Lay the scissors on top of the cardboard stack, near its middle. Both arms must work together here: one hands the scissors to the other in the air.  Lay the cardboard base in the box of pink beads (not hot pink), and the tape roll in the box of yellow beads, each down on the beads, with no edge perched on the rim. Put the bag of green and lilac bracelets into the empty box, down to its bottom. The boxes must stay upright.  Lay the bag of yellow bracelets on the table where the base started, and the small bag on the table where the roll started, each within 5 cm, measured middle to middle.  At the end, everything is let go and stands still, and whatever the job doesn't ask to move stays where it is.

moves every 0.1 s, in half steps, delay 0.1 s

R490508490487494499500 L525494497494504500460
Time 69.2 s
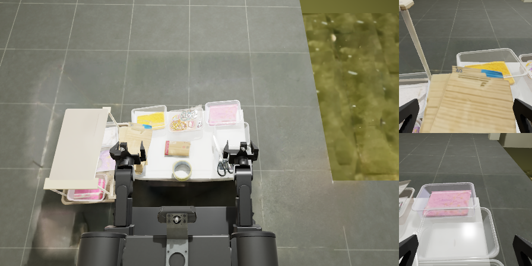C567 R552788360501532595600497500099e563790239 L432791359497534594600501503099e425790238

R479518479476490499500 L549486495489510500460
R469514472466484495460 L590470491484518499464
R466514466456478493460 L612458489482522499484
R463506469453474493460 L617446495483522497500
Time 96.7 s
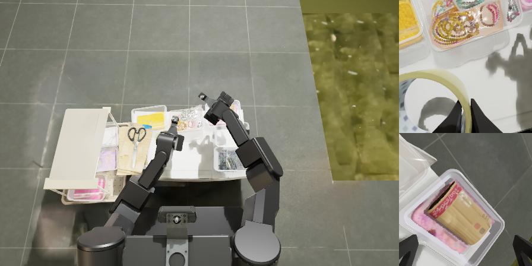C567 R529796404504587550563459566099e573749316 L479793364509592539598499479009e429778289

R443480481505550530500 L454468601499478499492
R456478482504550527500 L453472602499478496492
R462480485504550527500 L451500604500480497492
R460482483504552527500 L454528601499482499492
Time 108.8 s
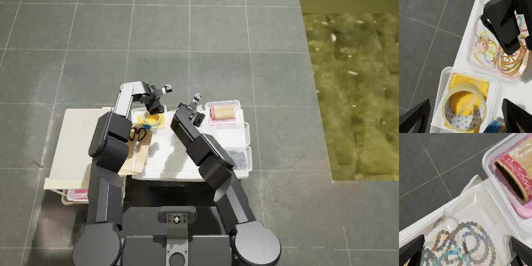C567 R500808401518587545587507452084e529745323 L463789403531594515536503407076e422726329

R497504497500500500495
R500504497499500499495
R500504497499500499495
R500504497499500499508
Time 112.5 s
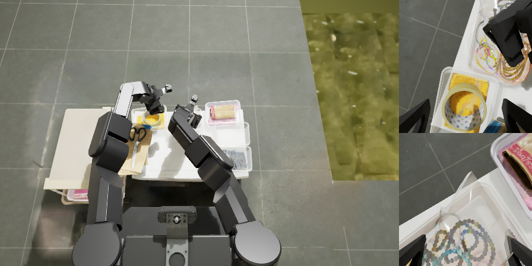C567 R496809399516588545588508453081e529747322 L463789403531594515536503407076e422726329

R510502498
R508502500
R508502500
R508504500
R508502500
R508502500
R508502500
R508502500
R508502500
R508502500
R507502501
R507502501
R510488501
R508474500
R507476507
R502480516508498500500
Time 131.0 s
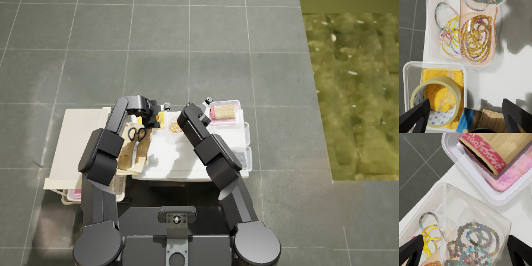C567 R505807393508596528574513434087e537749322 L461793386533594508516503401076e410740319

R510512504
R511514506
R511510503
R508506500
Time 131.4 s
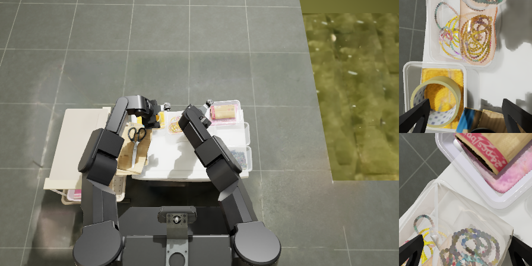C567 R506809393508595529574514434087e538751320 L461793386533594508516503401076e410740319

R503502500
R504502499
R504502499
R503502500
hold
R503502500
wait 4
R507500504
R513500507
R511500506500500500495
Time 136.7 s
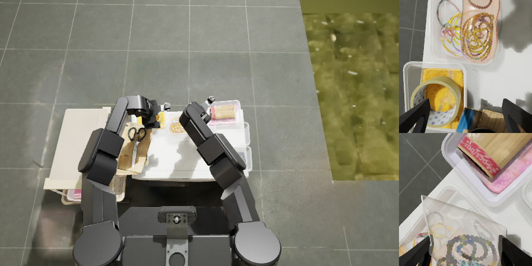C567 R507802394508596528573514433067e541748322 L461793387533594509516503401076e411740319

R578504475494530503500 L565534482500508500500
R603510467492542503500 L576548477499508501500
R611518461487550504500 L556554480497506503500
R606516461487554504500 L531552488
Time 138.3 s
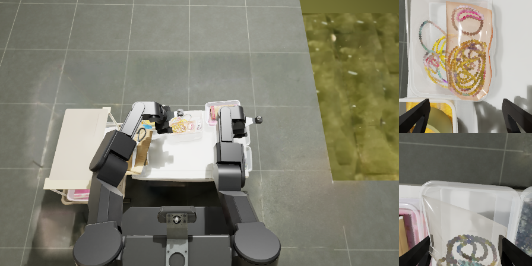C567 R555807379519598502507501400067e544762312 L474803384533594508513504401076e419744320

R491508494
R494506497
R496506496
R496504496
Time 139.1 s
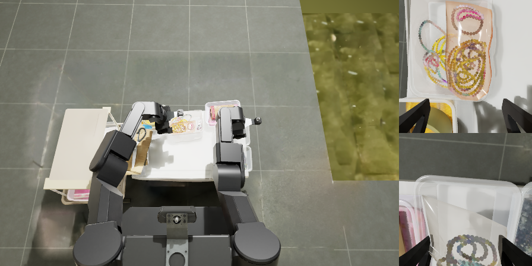C567 R554808378517599501507500400067e543762312 L474803384533594508513504401076e419744320

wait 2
R493510501 L508522500
R487520502 L517544500
R480532500 L520546497497502500500
R487536502 L516536498
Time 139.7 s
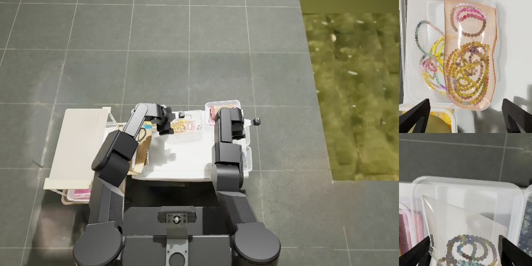C567 R553811378519598502508500400067e541763311 L477808384533594508512504401076e421744321

R494538500 L504524504
R494536503 L501520507
R492530506 L501506507501500501495
R492524506 L501496507501500501495
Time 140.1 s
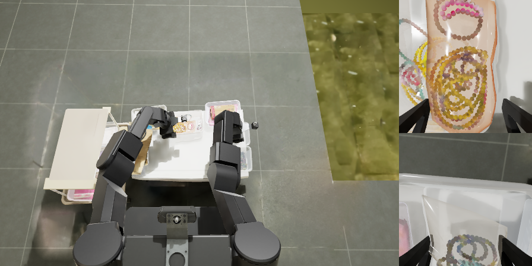C567 R553820377519598501508499400067e538764310 L478815383533594506511502401075e425744322

R492520506 L502486510501500499495
R493516507 L502486510503500500495
R492506509501500504514 L502486510503500500495
R493496507501500504509 L504486510503500497495
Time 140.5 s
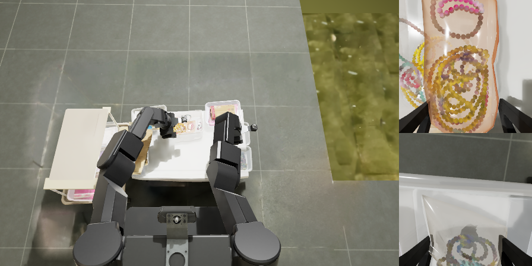C567 R553825377519598501508499400069e537763311 L478816383533594506512502401067e426744322

R496492507503500503505 L502486510503500497495
R497492509 L501490507503500500495
R500492508 L500496503501500501495
R500492508 L500498500500500500495
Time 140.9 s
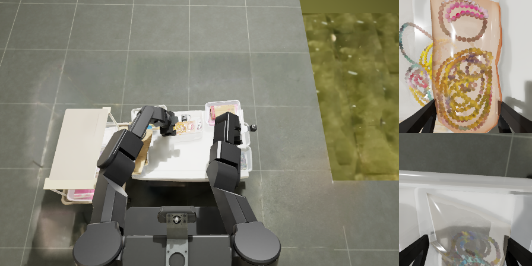C567 R552825377517599501508499400076e537763311 L478814384533594507511503401060e426743322

R500494506 L500500500500500500495
R500494506 L500500500500500500495
R500494506 L500500500500500500495
R499496504 L500500500500500500495
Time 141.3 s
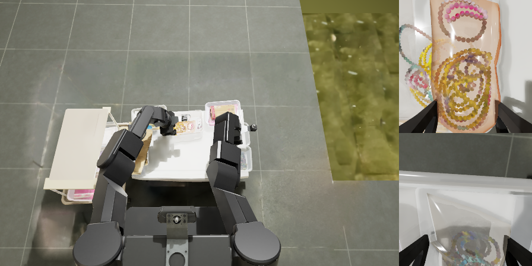C567 R552825377517599501508500400076e537763311 L478814384533594507511503401055e426743322

R499496504 L500500500500500500495
L500500500500500500508
hold
hold
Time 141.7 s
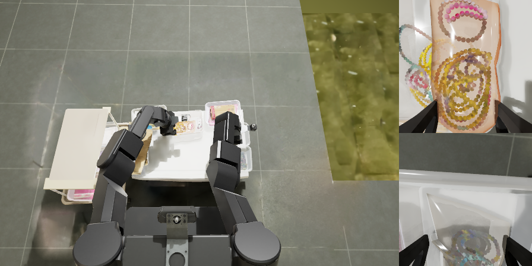C567 R552824378517599501508500400076e537763311 L478814384533594507511503401055e425743322

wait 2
R500476500 L500476500500496500500
R500452500 L501454499500494500500
R511434503503498491500 L521448498503478494500
R510436498501496490500 L523466491501460496500
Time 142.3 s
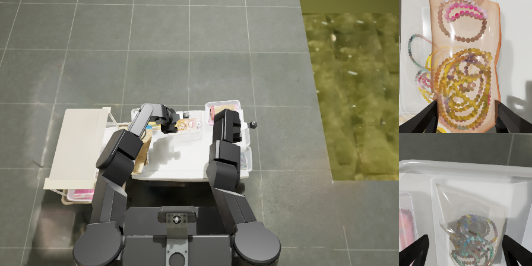C567 R550817379514599502508501400076e538763311 L480807385531595509516504401055e424745321

R501442496503484483500 L535486456500452494500
R499442499505474474500 L540486439500448494500
R490454499508462469495 L532486405504464493500
R475464500510454470495e470540456 L513492384506478494500
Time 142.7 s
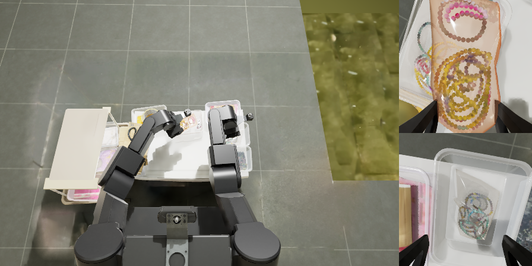C567 R545803380523597508523502403075e540764310 L483804378525595518551503414055e422761308

R467480496510450479494e463548447 L490520381507488496500
R442496493506450497494 L467546391503490497500
R450496496507446493494 L460564424500494500500e443524430
R463494497510446490494 L464572448e450506454
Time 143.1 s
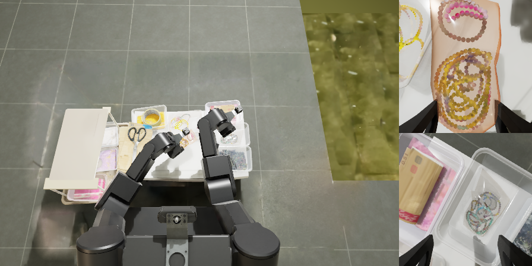C567 R537798382529593523557503418066e536771303 L482810357525594523560503420055e416774290

R467492499510446490494 L473566473
R476494499510448490494 L486560486
R479494499507448490494 L493558487
R475494497504448490494e561508490 L493554487
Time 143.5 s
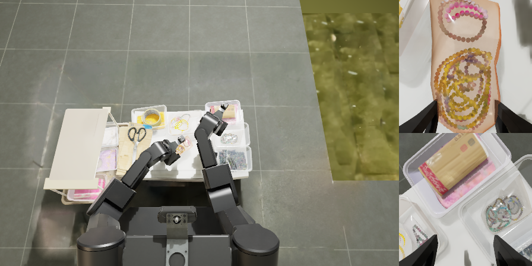C567 R526795383520590539586504448057e539775297 L478819354526593525560505420055e411775285

R476496496490458496500e558490515 L497534489496500501514
R489496497476466496500 L500522489496500501514
R494494509480480503500 L503514489499500501510
R507492510489496500500 L503514489
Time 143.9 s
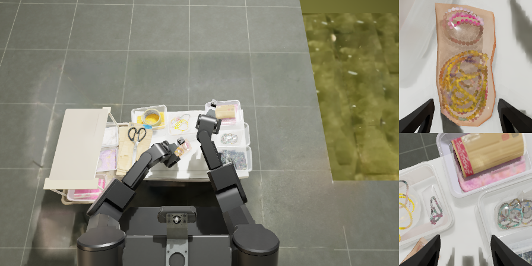C567 R518794382507593536597502476052e545774298 L477823354525594524560505420067e411775285

R517510497490502496500e388522460 L503514489
R498524484487506504500e401522461 L503512489
R476530479489504514500 L503508491
R510522490494502500500 L500506494
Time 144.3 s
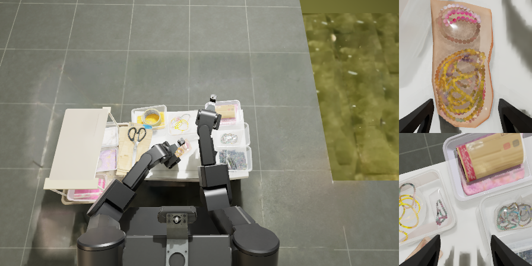C567 R518791384507594533597501478052e532775297 L477824353525594524560505420068e411776284

R524522493494504497500
R520520491
R518520493
R514516491
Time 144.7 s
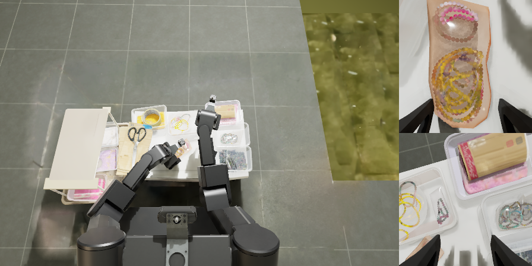C567 R518792384506594532597502477052e531775296 L477824352525594524560505420068e411776284

R508510494
R507504499
R504500501
hold
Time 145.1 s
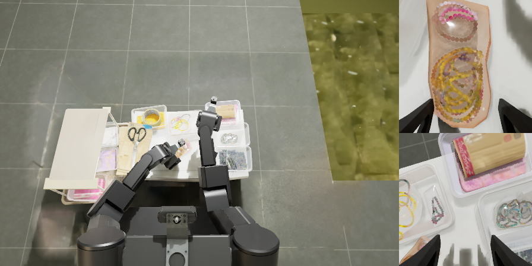C567 R519794383507595531597501476052e532775296 L477824352525594524560505420068e411776284

hold
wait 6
R477504506499486501500 L499478501
R459508510497474500500 L499456501
R439512516494466503500 L489430511506486494500
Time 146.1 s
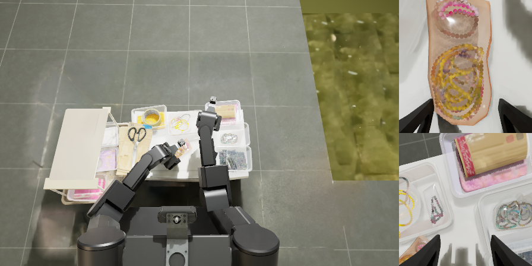C567 R518795383506595530598499482052e532775296 L477824351523595522560504420068e411776284

R428508522496460501500e522476538 L478416523510474490500
R452520523497474500500e527478535 L462412524511462489500
R492538520499490493500 L454416522511452489500e483504478
R507534507 L452412520514448489500e489504480
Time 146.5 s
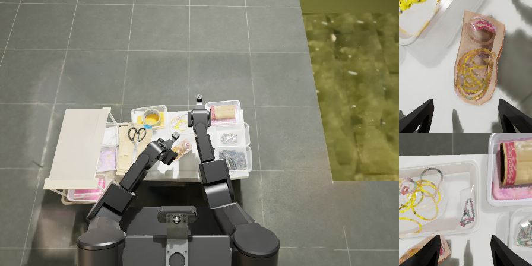C567 R508798387499596529600500502052e534772301 L472811355521593530576503436068e410777281

R499516499 L454410522515450490500
R496496501e523494511 L458420520515452487500
R494494503e528492514 L462434519514454489500
R504492507504496496500 L475458514510466490500e506502500
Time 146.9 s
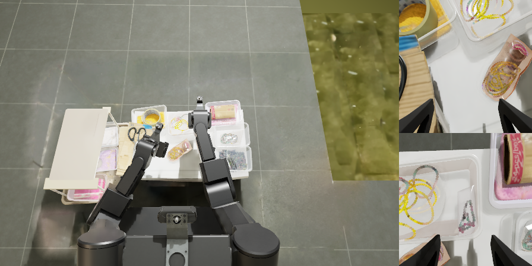C567 R508803387499596527600500502052e536772302 L461797359511589544595504469068e410778278

R499492504 L482476513507476490500e494496503
R494496500 L486486509504490496500
R494498500e513496507 L493488504
R494498500 L496488504
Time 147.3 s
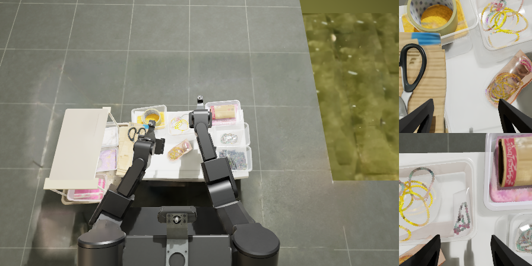C567 R508802387500596527600500502052e538771303 L458795360508588548599500484068e411779277

R504496501 L497488506
R504498501 L499488504
L499490504
L499492501
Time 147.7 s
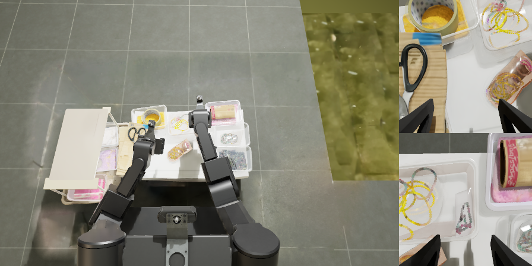C567 R508802387500596528600499503052e539771303 L458794360508587548599500484068e411779277

L500494503
L499494504
L500496503
L500496503
hold
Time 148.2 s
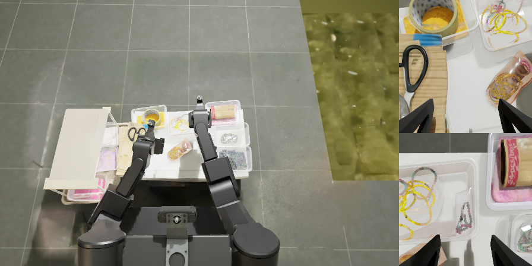C567 R508802387500596528600500503052e540770303 L458794360509587548599499483068e411779277

hold
Re524490513
Re547478526
R511498503501500493500e561468535
R504498501e558460538
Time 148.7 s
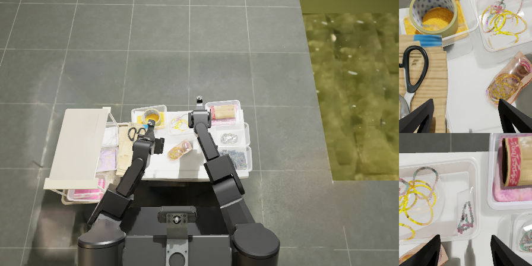C567 R508802387499596528600500502052e544768306 L458794360509587548599499483068e411779277

R496500499e544466532
R500504494
R507508493
R504510493
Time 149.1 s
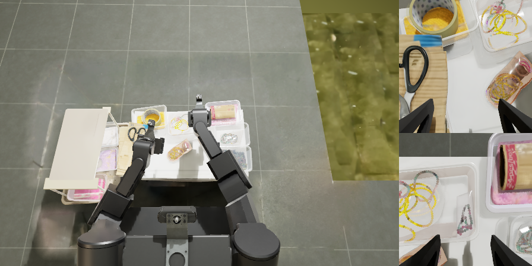C567 R508801388500596529600499503052e550764310 L458794360509587548599499483068e411779277

R504506496
hold
hold
hold
